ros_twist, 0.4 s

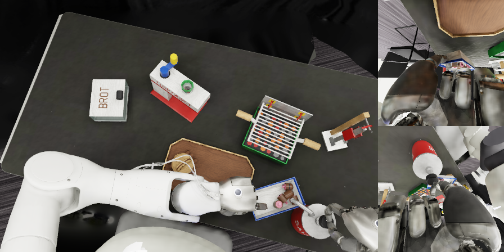R 337 -307 166, -6 25 -97, -98 -21 1, 0, tips -34 -98 191, -33 -101 193, -17 -80 100, 3 -81 93, 21 -87 83. L 312 -139 78, -1 -43 -90, 61 -71 34, 0, tips -28 98 190, -29 105 191, -12 80 100, 7 81 93, 26 87 83. Camera 251 30 972, 25 9 -96, 33 -95 0

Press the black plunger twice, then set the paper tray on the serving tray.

right_twist: {linear: {x: 0.000, y: -0.001, z: -0.020}, angular: {x: 0.00, y: 0.00, z: 0.00}}
right_gripper: {position: 0.000}
right_thumb: {thumb_x: 0.000, thumb_y: 0.000, thumb_z: 0.000}
right_index: {index_x: 0.000, index_y: 0.000, index_z: 0.000}
right_middle: {middle_x: 0.000, middle_y: 0.000, middle_z: 0.000}
right_ring: {ring_x: 0.000, ring_y: 0.000, ring_z: 0.000}
right_little: {little_x: 0.000, little_y: 0.000, little_z: 0.000}
left_twist: {linear: {x: 0.000, y: 0.000, z: 0.000}, angular: {x: 0.00, y: 0.00, z: 0.00}}
left_gripper: {position: 0.000}
left_thumb: {thumb_x: 0.000, thumb_y: 0.000, thumb_z: 0.000}
left_index: {index_x: 0.000, index_y: 0.000, index_z: 0.000}
left_middle: {middle_x: 0.000, middle_y: 0.000, middle_z: 0.000}
left_ring: {ring_x: 0.000, ring_y: 0.000, ring_z: 0.000}
left_little: {little_x: 0.000, little_y: 0.000, little_z: 0.000}
